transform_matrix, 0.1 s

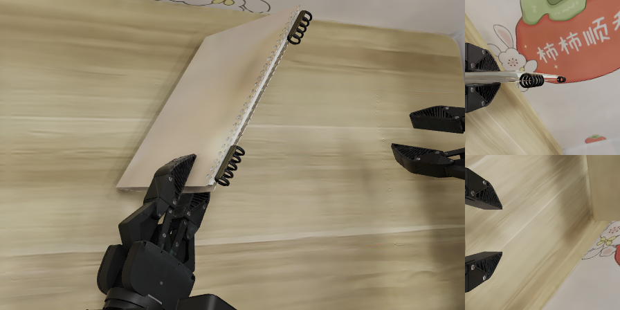R 305 -310 132, 34 40 -85, 73 -68 -3, 57. L 253 14 144, 86 -47 -21, -51 -78 -36, 15. Camera 146 203 701, 20 -39 -90, -8 -92 38
right matrix: 0.591 0.732 0.338 0.305 0.615 -0.680 0.399 -0.310 0.522 -0.028 -0.853 0.132; gripper: 0.057
left matrix: -0.002 -0.515 0.857 0.253 -0.421 -0.777 -0.468 0.014 0.907 -0.362 -0.215 0.144; gripper: 0.015

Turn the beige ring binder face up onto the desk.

right matrix: 0.591 0.732 0.338 0.305 0.615 -0.680 0.398 -0.310 0.522 -0.028 -0.853 0.132; gripper: 0.058
left matrix: 0.098 -0.496 0.863 0.261 -0.289 -0.843 -0.453 0.029 0.952 -0.205 -0.226 0.155; gripper: 0.000
